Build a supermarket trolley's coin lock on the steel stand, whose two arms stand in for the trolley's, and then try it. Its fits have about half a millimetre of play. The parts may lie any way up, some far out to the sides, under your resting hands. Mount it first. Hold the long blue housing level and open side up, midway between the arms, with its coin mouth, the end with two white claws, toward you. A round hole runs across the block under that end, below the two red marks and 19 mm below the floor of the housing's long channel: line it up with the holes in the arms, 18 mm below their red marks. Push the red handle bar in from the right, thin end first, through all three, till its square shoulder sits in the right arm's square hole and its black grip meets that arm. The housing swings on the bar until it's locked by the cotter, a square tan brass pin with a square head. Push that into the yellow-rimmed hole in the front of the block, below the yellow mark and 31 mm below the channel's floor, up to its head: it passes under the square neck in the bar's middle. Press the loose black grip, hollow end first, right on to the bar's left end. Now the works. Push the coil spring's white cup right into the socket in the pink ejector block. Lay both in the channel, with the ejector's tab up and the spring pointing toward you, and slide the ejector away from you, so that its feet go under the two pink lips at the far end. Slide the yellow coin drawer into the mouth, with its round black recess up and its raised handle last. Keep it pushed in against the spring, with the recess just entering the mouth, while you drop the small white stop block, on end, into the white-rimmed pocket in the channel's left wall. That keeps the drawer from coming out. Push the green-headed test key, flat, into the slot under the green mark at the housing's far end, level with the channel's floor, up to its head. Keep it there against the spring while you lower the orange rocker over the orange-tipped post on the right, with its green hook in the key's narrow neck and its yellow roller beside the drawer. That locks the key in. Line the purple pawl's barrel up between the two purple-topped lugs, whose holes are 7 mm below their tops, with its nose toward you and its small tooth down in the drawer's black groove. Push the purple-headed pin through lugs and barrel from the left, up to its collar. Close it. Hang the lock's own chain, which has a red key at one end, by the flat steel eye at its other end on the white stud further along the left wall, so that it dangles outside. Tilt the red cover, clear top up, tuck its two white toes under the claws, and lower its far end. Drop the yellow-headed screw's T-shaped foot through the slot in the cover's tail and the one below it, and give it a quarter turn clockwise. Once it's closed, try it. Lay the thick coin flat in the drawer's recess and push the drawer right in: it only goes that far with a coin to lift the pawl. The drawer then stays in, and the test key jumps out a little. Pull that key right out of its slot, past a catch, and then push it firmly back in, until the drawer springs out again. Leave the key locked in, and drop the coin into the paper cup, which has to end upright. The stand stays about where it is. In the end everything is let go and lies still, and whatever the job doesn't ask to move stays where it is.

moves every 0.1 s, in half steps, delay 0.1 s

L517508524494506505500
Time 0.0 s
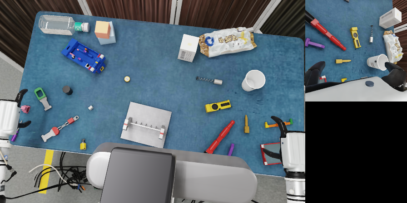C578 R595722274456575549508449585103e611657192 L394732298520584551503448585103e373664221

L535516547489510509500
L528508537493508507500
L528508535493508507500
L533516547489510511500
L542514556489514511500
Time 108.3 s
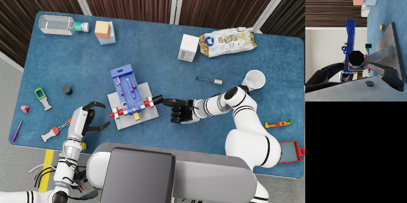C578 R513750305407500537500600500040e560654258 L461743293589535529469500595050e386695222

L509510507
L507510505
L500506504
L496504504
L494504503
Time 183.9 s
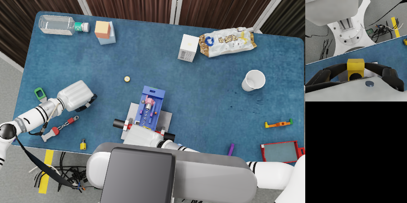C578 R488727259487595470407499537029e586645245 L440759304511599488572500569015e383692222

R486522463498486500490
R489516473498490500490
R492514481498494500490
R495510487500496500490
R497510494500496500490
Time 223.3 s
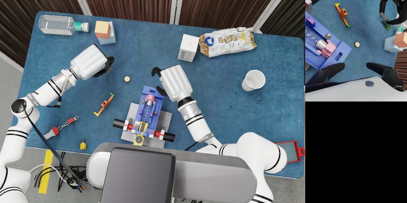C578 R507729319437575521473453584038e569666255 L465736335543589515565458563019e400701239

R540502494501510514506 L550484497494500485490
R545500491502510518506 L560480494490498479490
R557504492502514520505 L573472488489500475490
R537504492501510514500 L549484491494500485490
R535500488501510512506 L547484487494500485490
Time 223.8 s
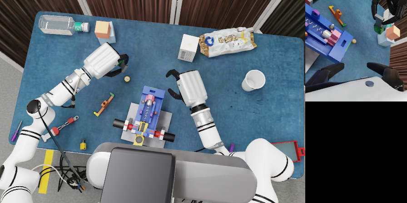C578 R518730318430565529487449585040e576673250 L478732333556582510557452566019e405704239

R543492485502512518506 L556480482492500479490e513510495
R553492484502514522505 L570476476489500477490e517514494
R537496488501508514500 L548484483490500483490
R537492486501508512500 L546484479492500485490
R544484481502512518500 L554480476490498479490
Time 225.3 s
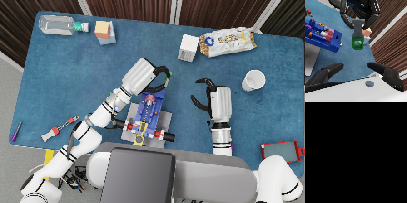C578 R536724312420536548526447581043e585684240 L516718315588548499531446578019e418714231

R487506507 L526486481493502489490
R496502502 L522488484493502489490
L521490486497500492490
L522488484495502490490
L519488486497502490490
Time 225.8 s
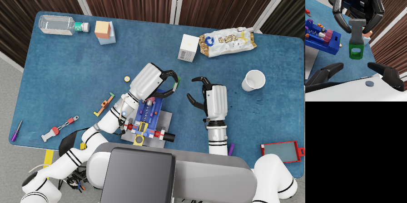C578 R535724313420536548526447581043e583685241 L521716311591542497527447580019e419714232

L515490488497500492490
L513494491497500494490
L515492488497502492490
L515492490
L509496493
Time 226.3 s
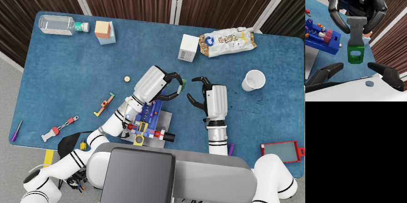C578 R535724313420536548526447581043e583685241 L524714309593538496525447581019e419714233

L506496495
L502496498
hold
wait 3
R490504505
R483508508498502500500
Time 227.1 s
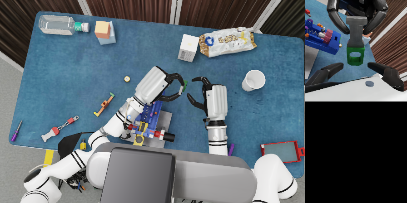C578 R534725313420536549526447581043e583685241 L525714309593537495525447581019e420714234

R483508508496502498500
R487504507
R490502503
R490504503
R491506507
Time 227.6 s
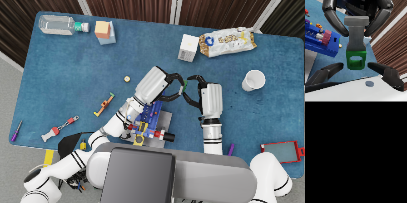C578 R531726315421537549526449582043e580686242 L525714309593537495525447581019e420714234

R489506507
R492502505
R496500502500500498460
R498500500500500498460
R500500500500500500473
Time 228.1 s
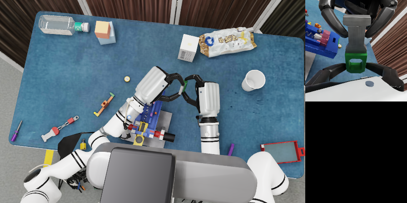C578 R529727316421537549526449582031e579687242 L525714309593537495525447581019e420714234

R500500500500500500473
R500500500500500500473
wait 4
L502502500498500500524
L502502500498500498524
L502500500498500498515
L498502502500498500505
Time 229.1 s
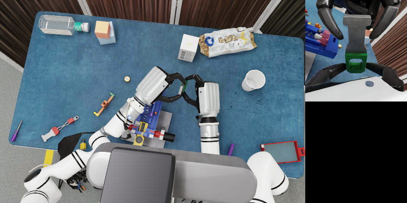C578 R529727316421537548526449582031e579687243 L525713309593536495525447581033e420714234

hold
hold
hold
L484498502
L474494503
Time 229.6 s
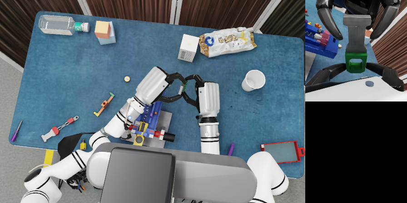C578 R529727316421537549526449582031e579687243 L524713308593536496524447581033e419713234

L476494505
L480496502
L482496502e475486513
L482498504e474482517
L484496502
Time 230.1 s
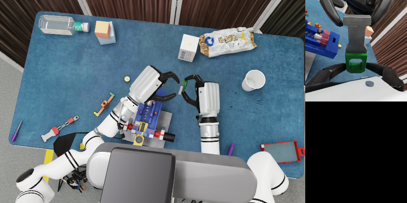C578 R529727316421537549526449582031e579687243 L520712309593536496524447581033e414712234

L486496501
L484496502
L488498501
L494500503e489490511
Le491490513
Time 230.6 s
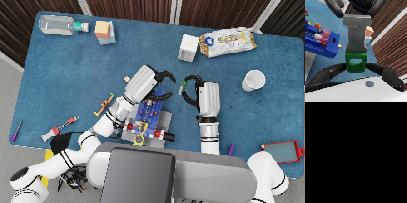C578 R529727316421537549526449582031e579687243 L517711309593536496524447581033e411710235

hold
hold
hold
R496502504501494492490 L472518501497502506500
R491506509504490483490 L448534502493504513500
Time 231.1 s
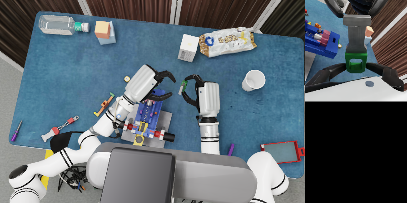C578 R529727316421538548525448582031e579687243 L516711309593536495525448582033e409708237

R491504509504490483490 L448534506496504515500
R491504509502488484490 L450532505496504515500
R491506511502488480490 L444536504494504517500
R489506513504486479490 L436542505494504517500
R491504509502490486490 L456530503495504513500
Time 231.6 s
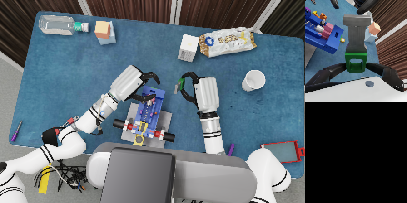C578 R527728318424550541507443582031e579683245 L501720310587547488534457584033e397698239

R493504509502492486490 L456532505498504514500
R491506511502488482490 L448536502494504515500
R489506513504486479490 L434544505494504519500
R493504509502490486490 L454530505497504512500
R493504507502490486490 L454528505497504512500
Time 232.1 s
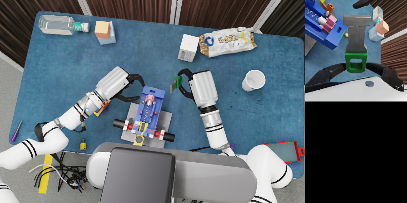C578 R525730321428559536491441580031e578679248 L489728311581556483542466584033e390688243

R491504511504488481490 L446534502496504515500e485468508
R489504513504488479490 L434542507494504519500e485464508
R493504509502492486490 L454530505497504512500
R493504509502490486490 L454530505498504514500
R491506511502488482490 L448534502494506515500
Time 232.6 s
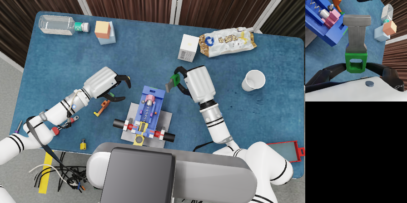C578 R523731323433567532477441577031e576676250 L478735311575562477547474584033e387681245

R491504513504488479490 L434542505494504519500
R495504509502492486490 L456530503497504512500
R495504509502490486490 L456528503497504512505
R491506511504488481490 L448534504496506515505
R490504515504488477490 L434542505494506517500
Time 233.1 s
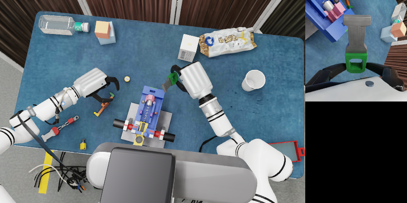C578 R521732325441576528461443573031e574673252 L466744312566569471553485583034e388675248

R493504511502492484490 L456528503497504512500
R495502511502490486490 L458530501497504512500
R493506511504488481490 L450536501493506513500
R490504515506486477490 L440548502494506517500
R493504509502492486490 L468528499497504510500e506510501
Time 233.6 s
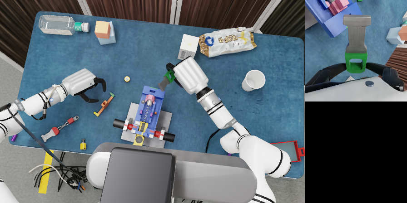C578 R518733328453585525443449565031e571669254 L450754313555575464558497581035e390674252

R493504513502490482490 L499534486499502506500
R490508517505482471490 L516548480498502504500
R484506522507478467490 L512538483
R486508522507480467490 L503514494
R486508522506480465490
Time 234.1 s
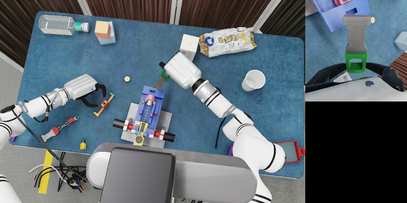C578 R515735331470593523424462553031e565665257 L451761310552577462559500580035e392678252

R486508522506480465490
R486508522509480467490
R486508520509480467490
R484508520507480467490
R484508522507480467490
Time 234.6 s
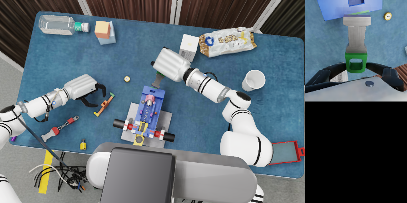C578 R511738336494597525408485536031e557662259 L451761310552577462559500581035e392678252

R486514520507482469490
R488516515507484473490
R493510509504490483490
R496510504501496494490
R498514500
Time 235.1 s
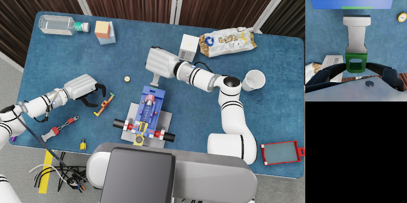C578 R508741339508596528403501525031e551665259 L451761310552577462559500581035e392678252

R502518498
R502514500
R502514500
R502516498
R502510500
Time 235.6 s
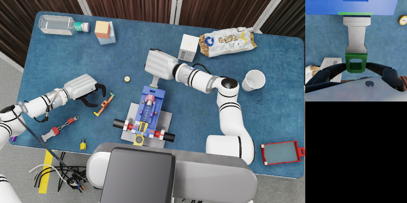C578 R508745338508596528403501524031e551668259 L451761310552577462559500581035e392678252

R502504502
hold
hold
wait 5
R500500498500498498490
R497498494
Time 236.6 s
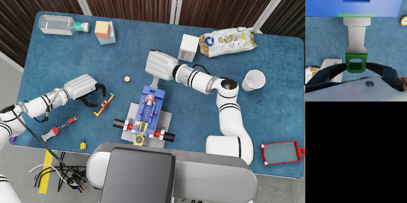C578 R508746338509596528403501525031e551669259 L451761310552577462559500581035e392678252

R495498490
R493494493
R495496492
R495496490
R495498490
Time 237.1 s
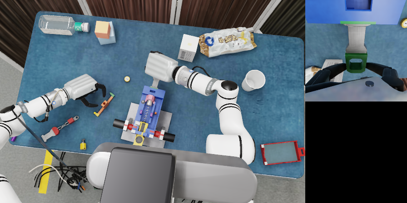C578 R508745336509595529403502525031e551666259 L451761310552577462559500581035e392678252

R493500493
R493502493
R493502495
R493500495
R493500495
R493500495
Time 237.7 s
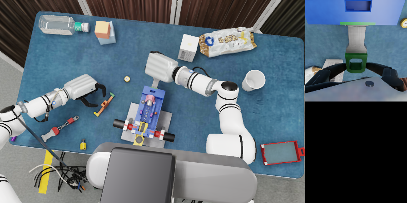C578 R508745336509595529403502525031e551665259 L451761310552577462559500581035e392678252

R493500495
R493500495
R495502494
R495502494
R495502494
R497502494
R497502494
R495502494
R495502494
R495502494
R496502496
R496502496
R498502496
R497502494
R497502494
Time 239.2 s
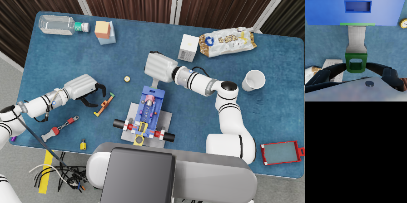C578 R508745336509595529403502525031e551665259 L451761310552577462559500581035e392678252

R498502496
R496502496
R498502496
R498502496
R498502496
R495502494
R491502495500496500490
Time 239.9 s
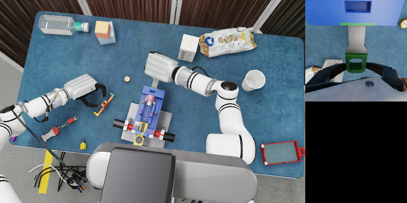C578 R508745336509595529403502525031e551665259 L451761310552577462559500581035e392678252

R491500495
R493498495
R497498494
R497500492
R497504492
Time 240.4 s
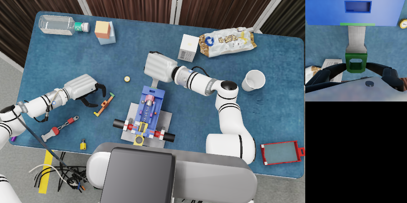C578 R508744336509595529403502524031e551665259 L451761310552577462559500581035e392678252

R495506492
R493504493
R493502493
R493502493
R495502492
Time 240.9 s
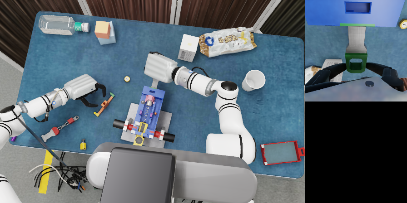C578 R508745336509595529403502524031e551664259 L451761310552577462559500581035e392678252

R495502494
R495502494
R495502494
R495502494
R495502494
R495502494
R495502494
R495502494
R495502494
R495502494
R495502494
R496504498
R496504500
R498502504
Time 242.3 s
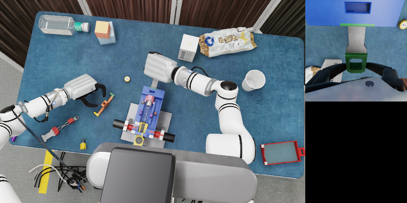C578 R507745336509595529403502523031e551665259 L451761310552577462559500581035e392678252

R501502506
R501498506
R501494506
R502492504
R501490506
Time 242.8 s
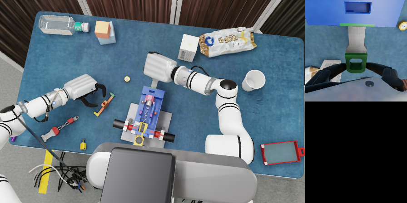C578 R507745336508596528403502523031e551666259 L451761310552577462559500581035e392678252

R500492502
R500494498
R497496494
R497498490
R495498490
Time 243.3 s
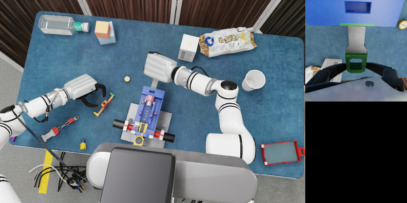C578 R507744335509595529403502523031e551664259 L451761310552577462559500581035e392678252

R495502492
R495502494
R495502494
R495502494
R495502494
R495502494
R495502494
R495502494
R495502494
R495502494
R495502494
R495502494
R493502495499496506490
R493502495501494512490
R498504496504496516490
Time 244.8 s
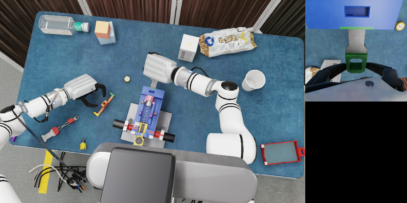C578 R506744334506596529402499522031e551664259 L451761310552577462559500581035e392678252

R498502498504498516490
R496500498500498502490
R496500496497498488490
R496498496494498483490
R500496502496500480490
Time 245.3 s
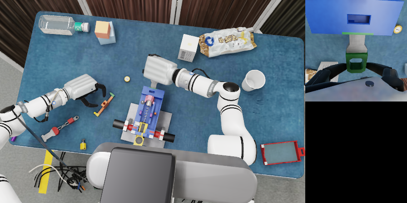C578 R506744334504596529402498520031e552668259 L451761310552577462559500581036e392678252

R502500502500500496490
R502500502503502512490
R504502502503502512490
hold
hold
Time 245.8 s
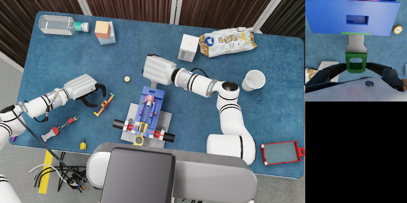C578 R506744333504596529402498519031e552666259 L451761310552577462559500581036e392678252

hold
R502498504
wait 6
R500500496500502498507 L506510495
R499500490 L511518493
R497500486496500498500 L513520491
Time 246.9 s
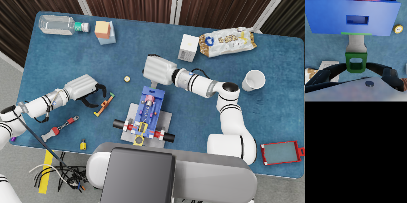C578 R506744333505595529402499521031e552665259 L452763309552577462559500580036e392679252

R497502486 L509514493
R495502488496498500500 L508510495
R495502487494498501500 L508510495
R493502487492496501500 L510510495
R492504485494496501500 L508510495
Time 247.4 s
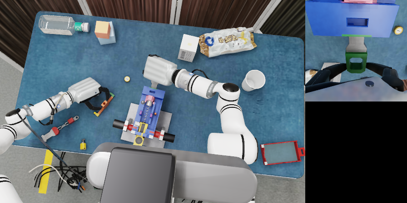C578 R506744332505597526402499522031e551663259 L454766307552577462560500580036e393682251

R492504485492496503500 L502506500
R492506481488496503500 L500502500
R490506481488494503500
R490506481488494503500
R490506483494494501500
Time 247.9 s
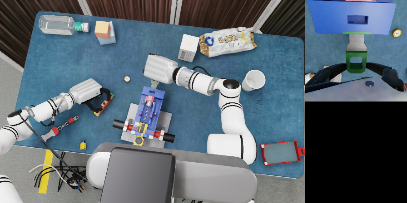C578 R506743332503598519403499522031e551665259 L455767307552577462559500580036e393683251

R492508483
R492506483
R493504489
R493504491
R495502492
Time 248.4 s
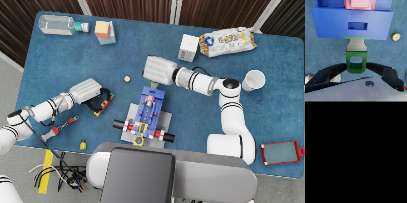C578 R505744330503598518402499521031e551666259 L455767307552577462559500581036e393683251

R495502494
R498500496
R498500496
R498500496
hold
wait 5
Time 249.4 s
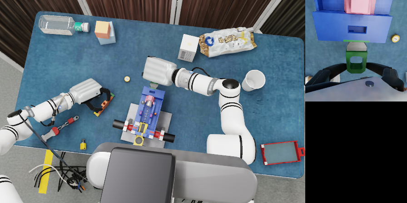C578 R505744330502598518402499520031e551666259 L455767307552577462559500581036e393683251

hold
hold
L500500500500500500461
L500500500500500500461
L500500500500500500480
L500500500500500500480
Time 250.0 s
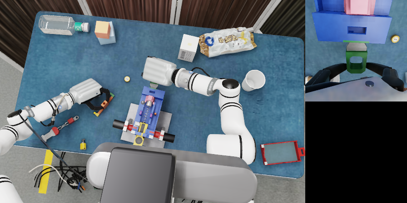C578 R505744329502598518402499520031e551666259 L455767307552577462559500581024e393682251

L500500500500500500480
L500480500
L500460500
L498440504
L496430502
L496456502
L496486502
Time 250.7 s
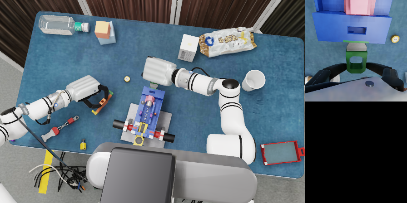C578 R505744329502598518402499520031e551665259 L455754307552576462559499581024e388672250

hold
hold
hold
R500500498500502500490 L516480484496500500490
R501500494 L533460468490502503490
R502500496498504500490 L527462475492504503490
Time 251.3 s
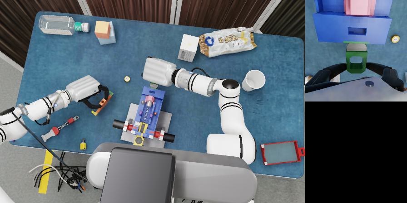C578 R505744329503598518402499520031e551665259 L457752305551576460559502580024e386668250

R502500496 L524462477494502503490
R500500496 L529456471492502503490
R499500494498504502490 L537444466490504503490
R499502494 L520466482494502505490
R499502492 L517462486498502502490
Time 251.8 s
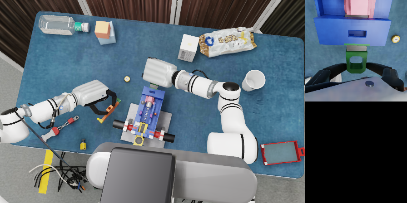C578 R505744328503598518403499522031e551661260 L465741297549574453561510578024e385655249

R499502492 L520450480496502502490
R499502490498502500490 L532434476496504502490
R499504490 L519460486
R497504488 L520462484500504504490
R497502490 L528454477498502504490
